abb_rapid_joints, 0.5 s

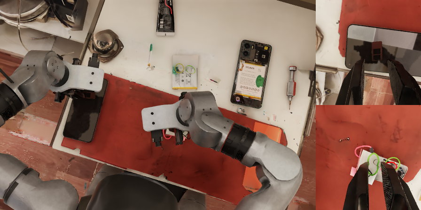R joints -84 -38 76 -12 23 50 60, 231 -3 46, -12 24 -96, 91 42 -1, 13. L joints -76 90 -80 -11 -34 28 -59, 246 213 55, 4 -27 -96, -98 -19 1, 26. Camera 101 -11 932, 18 6 -98, 30 -95 0
T_ROB_R: MoveAbsJ [-84.3,-38.0,75.5,-12.0,23.2,50.3,60.3], vmax, fine, tool0;
T_ROB_R: g_MoveTo 13.2;
T_ROB_L: MoveAbsJ [-76.2,90.1,-80.4,-11.4,-33.9,28.0,-58.5], vmax, fine, tool0;
T_ROB_L: g_MoveTo 25.9;

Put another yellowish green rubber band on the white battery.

T_ROB_R: MoveAbsJ [-89.3,-13.4,65.4,46.3,25.1,59.8,54.4], vmax, fine, tool0;
T_ROB_L: g_MoveTo 25.6;
